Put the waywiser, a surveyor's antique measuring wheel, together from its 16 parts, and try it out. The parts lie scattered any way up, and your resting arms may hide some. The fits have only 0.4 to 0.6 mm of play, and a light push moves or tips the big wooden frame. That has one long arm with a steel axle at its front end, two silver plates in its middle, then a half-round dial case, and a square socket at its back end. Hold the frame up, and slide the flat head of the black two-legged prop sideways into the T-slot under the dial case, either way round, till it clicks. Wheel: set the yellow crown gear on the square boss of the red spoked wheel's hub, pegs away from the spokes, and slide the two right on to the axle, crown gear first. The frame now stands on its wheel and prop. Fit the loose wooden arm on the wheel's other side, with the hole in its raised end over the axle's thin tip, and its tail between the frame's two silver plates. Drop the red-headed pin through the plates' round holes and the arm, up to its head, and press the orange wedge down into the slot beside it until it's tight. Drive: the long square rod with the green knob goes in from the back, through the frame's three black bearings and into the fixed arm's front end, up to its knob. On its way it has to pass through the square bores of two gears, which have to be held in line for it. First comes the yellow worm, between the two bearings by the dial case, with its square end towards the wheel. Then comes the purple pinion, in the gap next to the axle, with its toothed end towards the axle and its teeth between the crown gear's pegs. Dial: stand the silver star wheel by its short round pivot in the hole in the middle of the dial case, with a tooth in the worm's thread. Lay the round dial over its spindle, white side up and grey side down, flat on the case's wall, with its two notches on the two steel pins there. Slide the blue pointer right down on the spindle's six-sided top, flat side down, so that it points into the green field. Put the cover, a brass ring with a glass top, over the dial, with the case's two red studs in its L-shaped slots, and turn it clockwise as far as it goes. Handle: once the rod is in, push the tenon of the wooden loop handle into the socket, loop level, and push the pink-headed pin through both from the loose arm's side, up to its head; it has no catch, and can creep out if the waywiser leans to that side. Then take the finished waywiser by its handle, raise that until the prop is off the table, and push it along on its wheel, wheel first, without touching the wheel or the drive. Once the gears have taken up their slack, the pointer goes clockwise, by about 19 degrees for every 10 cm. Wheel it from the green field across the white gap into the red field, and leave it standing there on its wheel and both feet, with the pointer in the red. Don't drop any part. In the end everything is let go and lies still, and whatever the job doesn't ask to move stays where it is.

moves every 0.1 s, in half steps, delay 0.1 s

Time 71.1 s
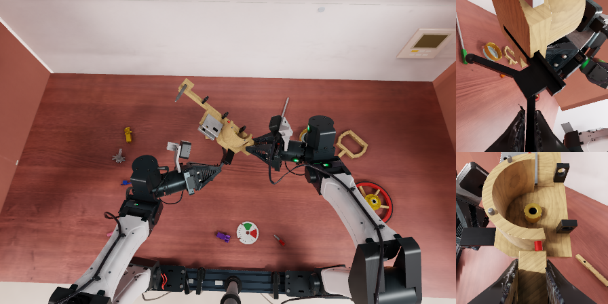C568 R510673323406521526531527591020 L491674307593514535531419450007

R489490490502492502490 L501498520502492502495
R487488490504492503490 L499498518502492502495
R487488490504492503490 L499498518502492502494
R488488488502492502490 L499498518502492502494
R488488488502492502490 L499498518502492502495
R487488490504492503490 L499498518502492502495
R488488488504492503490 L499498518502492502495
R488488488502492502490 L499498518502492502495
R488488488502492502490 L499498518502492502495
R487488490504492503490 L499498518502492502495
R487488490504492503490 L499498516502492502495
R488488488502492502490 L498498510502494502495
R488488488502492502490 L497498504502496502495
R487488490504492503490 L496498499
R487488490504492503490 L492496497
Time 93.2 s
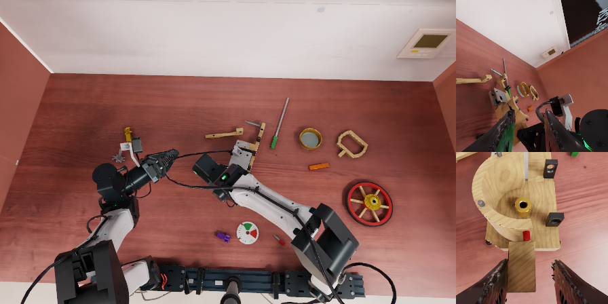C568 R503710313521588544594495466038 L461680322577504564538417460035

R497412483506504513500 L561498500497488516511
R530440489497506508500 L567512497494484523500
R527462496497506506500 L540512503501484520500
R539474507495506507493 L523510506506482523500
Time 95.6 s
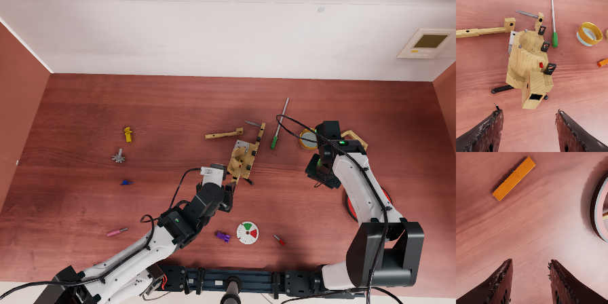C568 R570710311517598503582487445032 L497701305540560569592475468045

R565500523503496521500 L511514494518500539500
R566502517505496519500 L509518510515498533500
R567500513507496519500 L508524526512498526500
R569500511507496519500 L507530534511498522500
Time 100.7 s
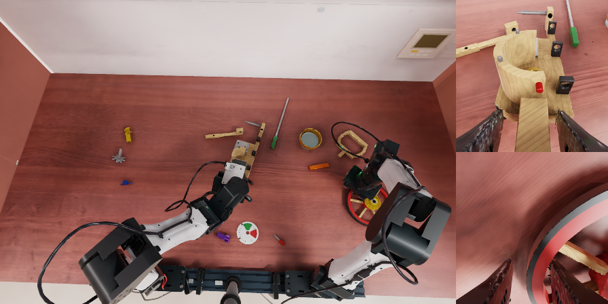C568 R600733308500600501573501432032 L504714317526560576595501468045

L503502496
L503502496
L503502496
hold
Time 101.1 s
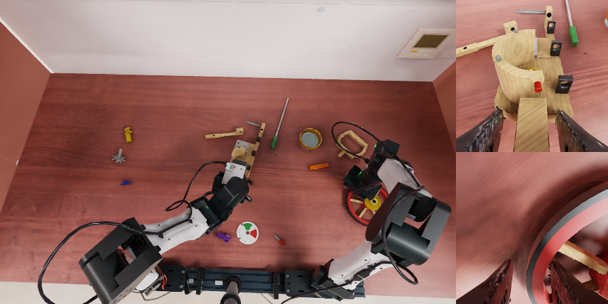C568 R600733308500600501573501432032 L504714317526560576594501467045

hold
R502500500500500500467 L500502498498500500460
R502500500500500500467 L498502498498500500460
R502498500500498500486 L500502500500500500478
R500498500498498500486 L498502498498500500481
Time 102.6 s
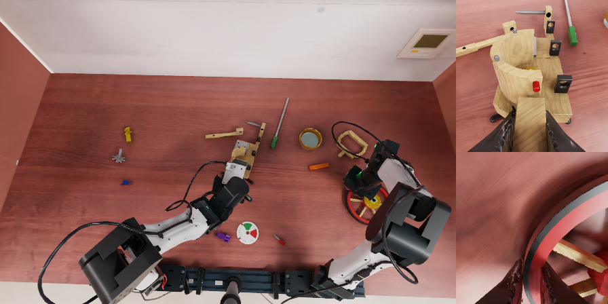C568 R600733308499600501573501432014 L504714317526560576594500467020

hold
hold
R501498504
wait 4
R502484511505500497490 L500484498
R507468519509500495490 L501468496502500498490
R505442521511500496490 L505442497
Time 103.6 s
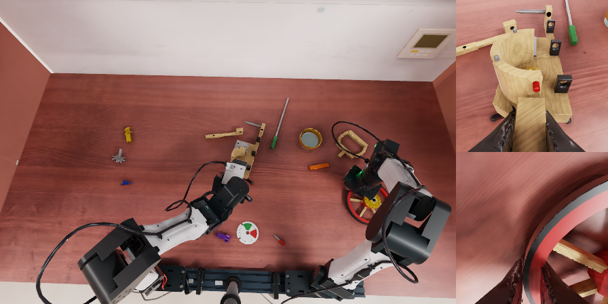C568 R600733308499600501573501432014 L503713316526562574594501467020

R503418521511498496490 L508426499505502497490
R500390522513500496490 L511408506507502493490
R503366531517500493490 L514394512512500490490
R505362533522500491490 L513392520516502488490
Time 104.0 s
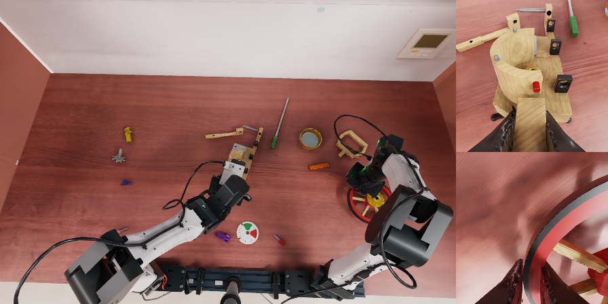C568 R599722309497600498574501432014 L501709312524568569593503465020

R501370529520502491490 L512390528520504487490
R497380520517502493490 L509390530524506488490
R499410518515504494490 L507404532524504490490
R494414534523506494490 L501418531525510494490
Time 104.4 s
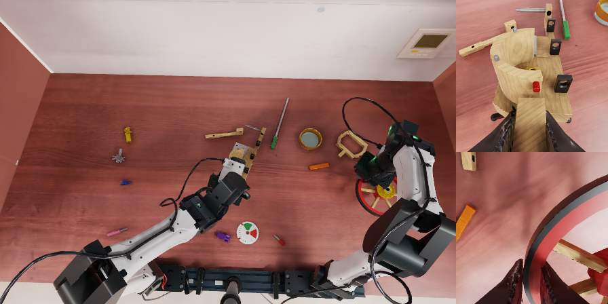C568 R599708311498600501574502433014 L501703312527568568592502461020

R490412547529510495490 L497430528525518498490
R483404556533512495490 L492436525526524500490
R478418569537514498490 L496434524528526501490
R475438579538516502490 L501438520528528501490
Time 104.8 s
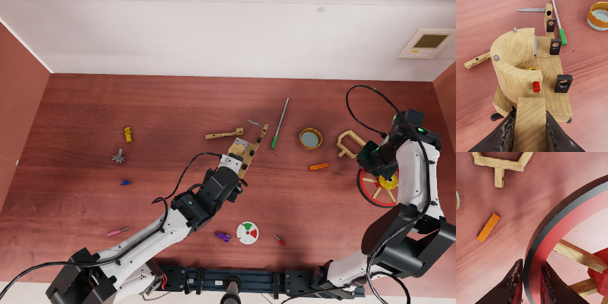C568 R597700318499599510573508432014 L499698314532565569589504454020

R473454587540516505490 L505442519528530503490
R479462563530514505490 L505450517526522500490
R477466563527514509490 L506456513522514500490
R474470573531514509490 L506462511519508497490
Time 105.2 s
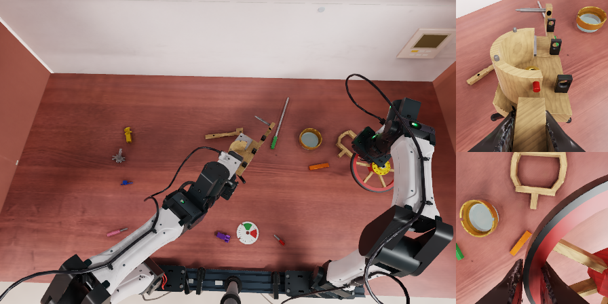C568 R594696329499597525570519431014 L498695315539562568582509444020

R469470588535514510490 L504462513517504495490
R474478561525510510490 L502462514517502495490
R470476558524510514490 L500462514517500495490
R468470570528510515490 L500466512513498496490
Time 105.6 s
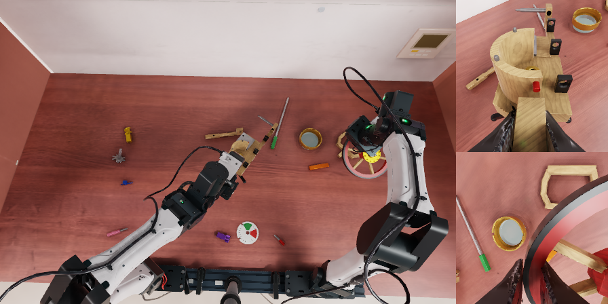C568 R589694341496592540566532432014 L499693316542559569580511441020

R458466582534510516490 L499478508509498497490
R464472559524508514490 L499490506
R463468555523506518490 L499492506
R460464560525506518490 L497496504
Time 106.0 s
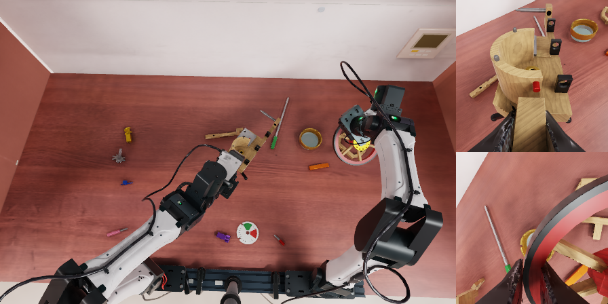C568 R584692352492585551562544435014 L499691316543557570580511441020

R451458575531504521490 L497498504
R459464554523504518490 L497498504
R455458551523502520490
R452452555527502521490
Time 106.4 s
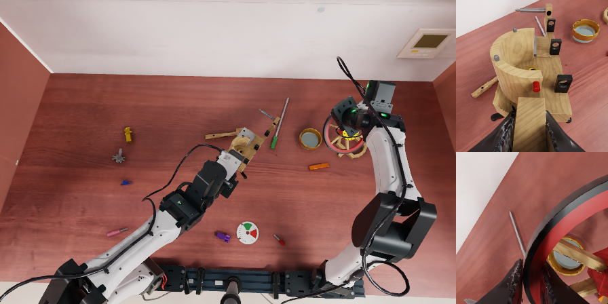C568 R578689361487578561558556441014 L499691317542556571581512442020

R440446567533500524490
R452456545523500520490
R449458538518498523490
R446452544522498524490
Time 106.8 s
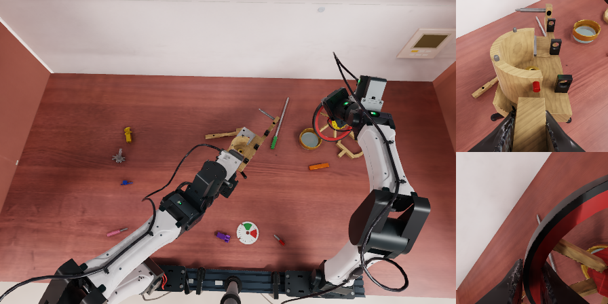C568 R571686369481570569554566448014 L499691317542556571581512442020

R434442554528496527490
R423436550528492529490
R420434543527490533490
R422432542525490533490
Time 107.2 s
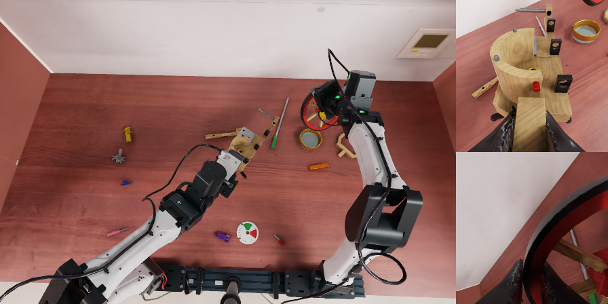C568 R560680377471556577546579460014 L499691317542556571581512442020

R419432535525490533490
R416432531523488532490
R417432523521486532490
R418434517519484534490
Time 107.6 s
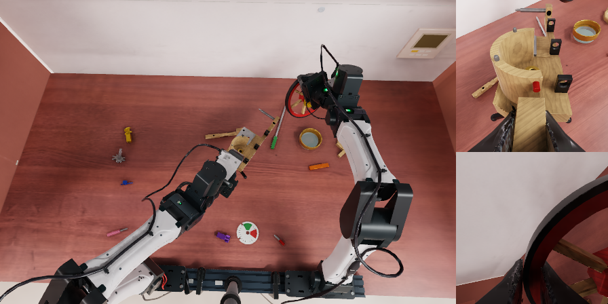C568 R549674383461543581538588471014 L499691317542556571581512442020

R417430515521482534490
R419428511519482532490
R416428502517478531490
R413426498519476532490
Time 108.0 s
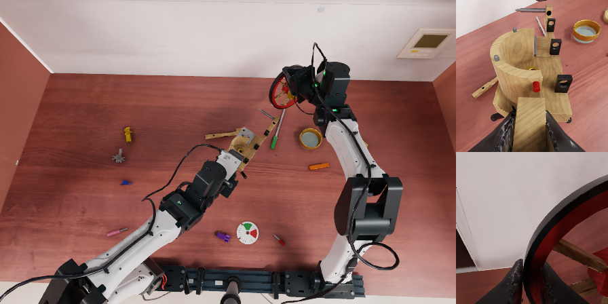C568 R535667386448528581525595484014 L499691317542556571581512442020

R418426495517478531490
R417430488515476531490
R415432484515474531490
R420434481514474529490
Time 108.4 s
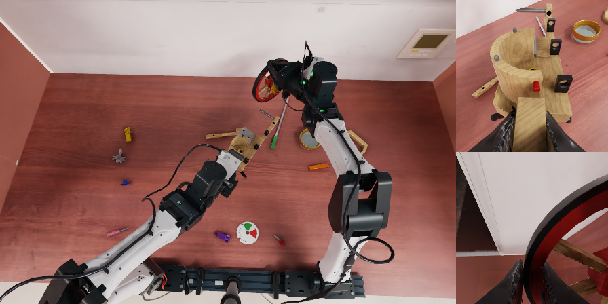C568 R523660385436512576513599495014 L499691317542556571581512442020

R419456474510470528490
R416472470508468528490
R424488469504470525490
R436522473499474520490
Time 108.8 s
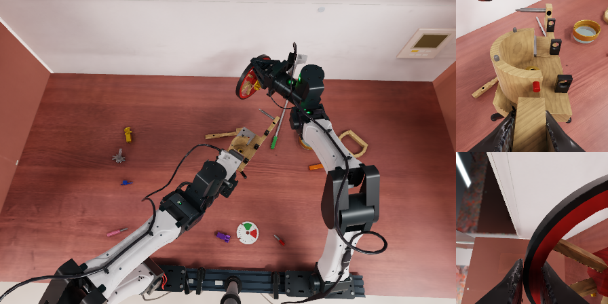C568 R512656383427500568502600503014 L499691317542556571581512442020

R447548477499478518490
R461560481496482513490
R482584487490488509490
R498584489491492507490
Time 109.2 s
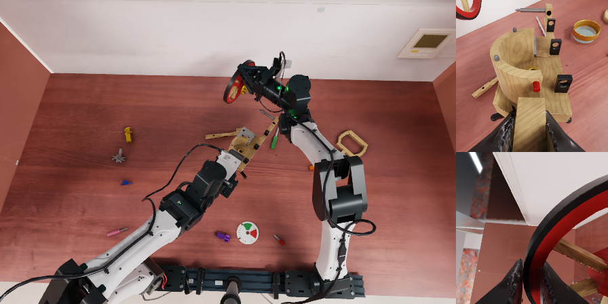C568 R503662381420491560494600506014 L499691317542556571581512442020

R508572491495496505490
R511558492495498505490
R521532485499498504490
R530510481
